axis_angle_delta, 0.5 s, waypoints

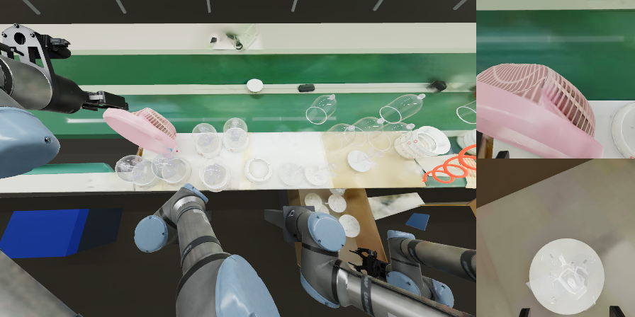R -199 -629 -155, 9 30 -95, 93 -37 -3, 57. L 370 373 418, 46 1 -89, 1 -100 -1, 88. Camera 87 7 766, 32 -1 -95, -2 -100 1

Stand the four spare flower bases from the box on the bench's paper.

right position: 1.3 2.1 -8.6; rotation: -0.85 -0.40 0.34 1.1; gripper: 5.8
